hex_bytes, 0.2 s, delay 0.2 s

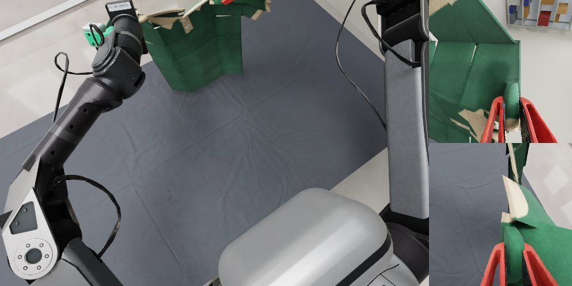R 27 425 507, -70 71 -7, -17 -8 98, 12. L -183 428 456, -12 36 92, -9 -93 35, 12. Camera 926, 0 94 33, 100 0 0

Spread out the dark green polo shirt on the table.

7D2794834800800800FFF8007C17D681F7EB808FFF
